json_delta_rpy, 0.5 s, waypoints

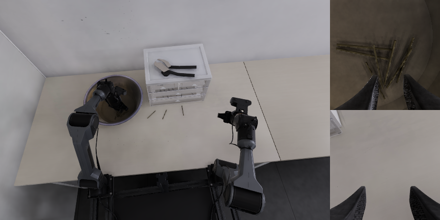R 221 -376 196, 48 -18 -86, -33 -94 2, 50. L 399 215 46, -6 -5 -100, -57 -82 8, 27. Camera -115 -32 988, 46 -2 -89, -9 -100 -2

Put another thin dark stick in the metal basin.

{"right": {"position": {"x": 0.2, "y": -0.2, "z": 0.3}, "rotation": {"roll": -0.1, "pitch": -0.1, "yaw": 0.0}, "grip": 0.51}, "left": {"position": {"x": -23.1, "y": -112.8, "z": 109.5}, "rotation": {"roll": -7.3, "pitch": -10.8, "yaw": 16.8}, "grip": 0.22}}
